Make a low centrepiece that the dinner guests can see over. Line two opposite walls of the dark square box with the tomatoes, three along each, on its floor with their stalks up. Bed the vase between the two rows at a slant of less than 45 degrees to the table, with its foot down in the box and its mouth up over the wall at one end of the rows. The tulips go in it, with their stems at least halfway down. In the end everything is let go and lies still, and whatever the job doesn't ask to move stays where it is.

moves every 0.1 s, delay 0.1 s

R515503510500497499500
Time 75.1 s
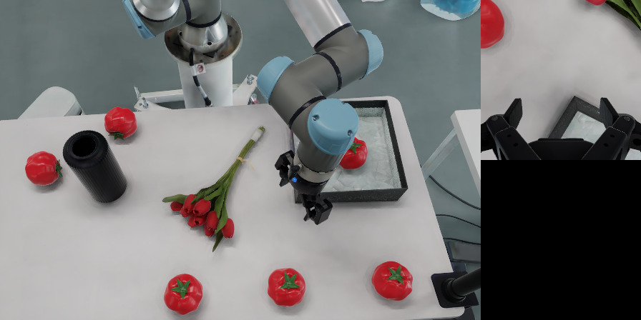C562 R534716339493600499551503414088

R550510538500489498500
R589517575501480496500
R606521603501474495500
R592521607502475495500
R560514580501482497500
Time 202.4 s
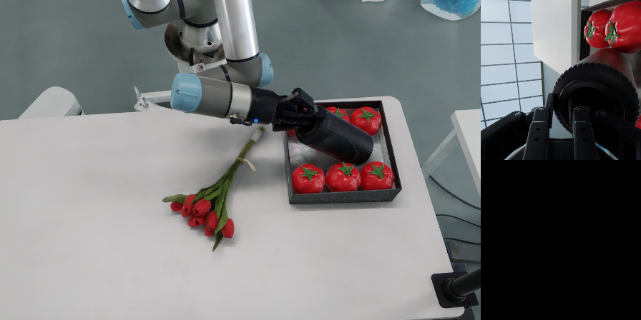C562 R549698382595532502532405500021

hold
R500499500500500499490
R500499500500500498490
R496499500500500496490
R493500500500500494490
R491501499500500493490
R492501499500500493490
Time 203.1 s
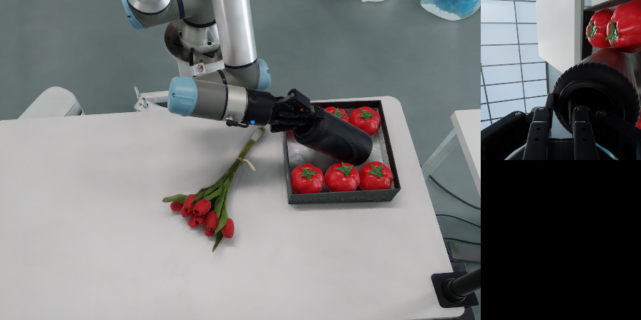C562 R548698382596527502527404500020

R492501499500500494490
R495500500499500496490
R495500500499500497490
R495500500499500497490
R494501500500500496490
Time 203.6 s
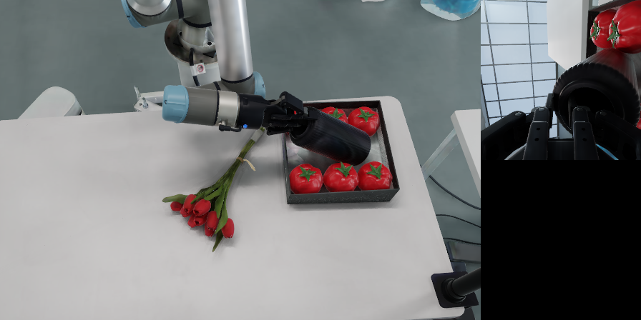C562 R545699382598521502521402500020

R495501500500500496490
R496501500500500497490
R497500500
R497500500500500498490
R497501500
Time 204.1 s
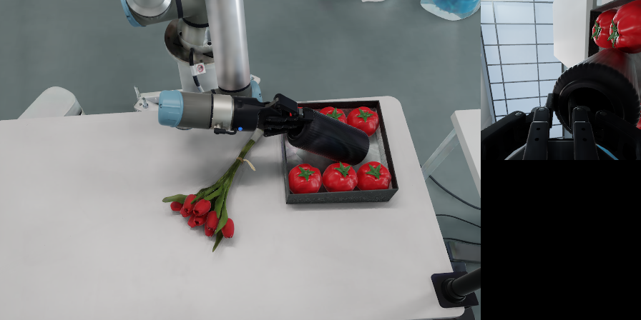C562 R543700382599517502517401500020

R497501500500499497490
R497501500
R497501499
R497500500499500498490
R497501500
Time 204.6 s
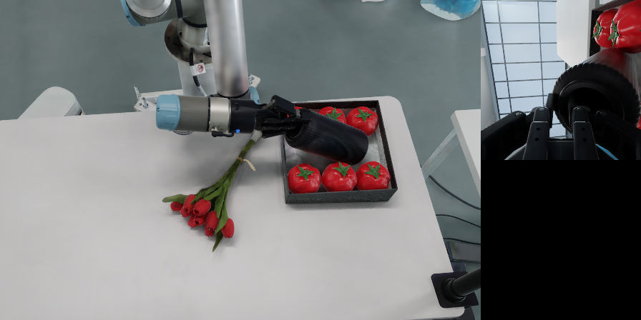C562 R542700382599514502514401500020

R497501500
R498501500500500499490
R498501500
R498501500500500498490
R497501500
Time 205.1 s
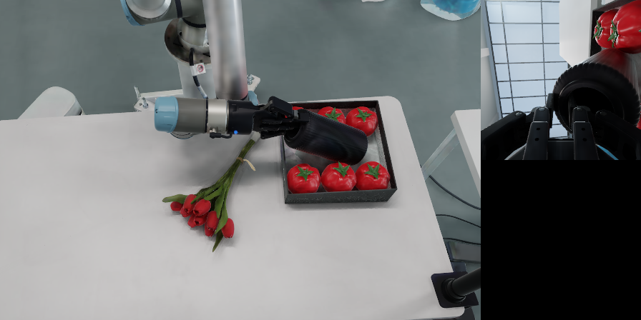C562 R541701382599512502512401500020

R497501500500500498490
R497501500
hold
hold
hold
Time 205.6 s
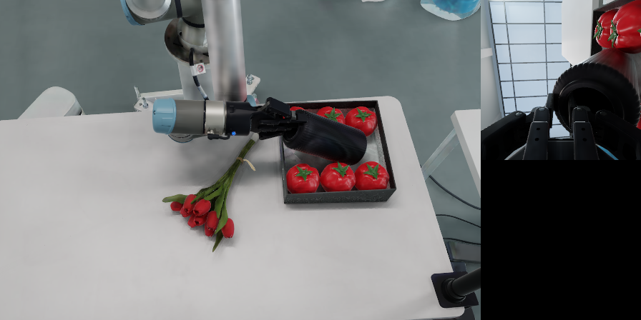C562 R540701382599510502510401500020

hold
R499502500
R498503500
R497504500500500501490
R497504500
R498504500500500502490
R498503500
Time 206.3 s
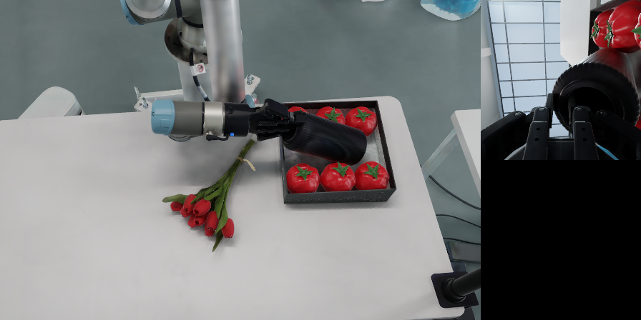C562 R539703382599511502511401500021

R498503500
R499502500500500501490
R499502500
R499502500
R499503500500500501490
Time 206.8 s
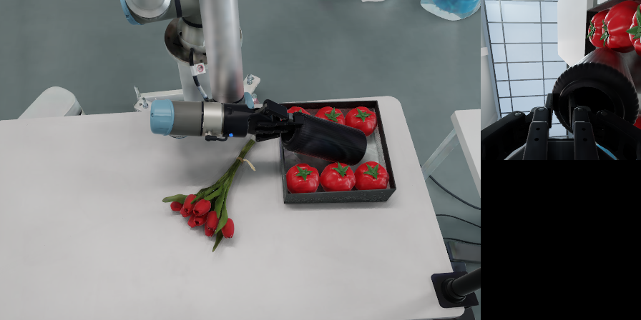C562 R539704382599512502512401500021

R499503500
R499503500500501502490
R499502500
R499503500
R499503500500500501490
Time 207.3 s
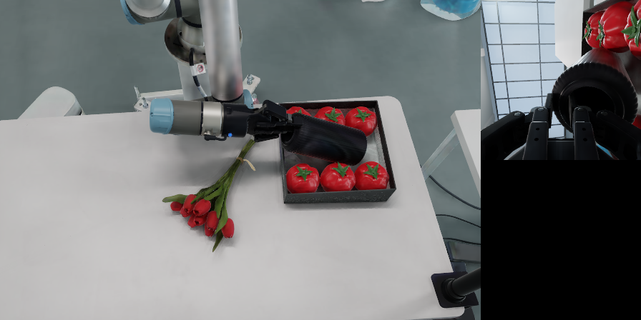C562 R538705382599514502514401500022

R499504500
R499503500
hold
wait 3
R499503500501500503490
R499505500501500505490
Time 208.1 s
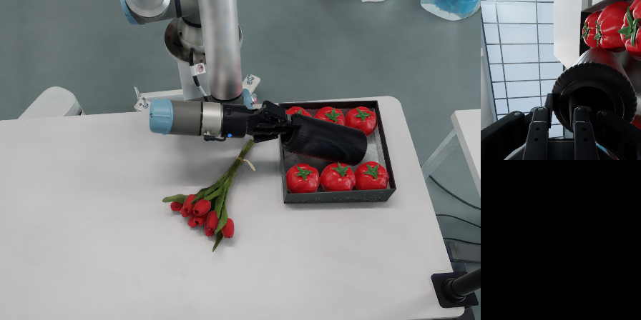C562 R538706382599515502515401500022

R499505500500500506490
R499504500499500505490
R500503500500500503490
R501502500500500503490
R501502500500500503490
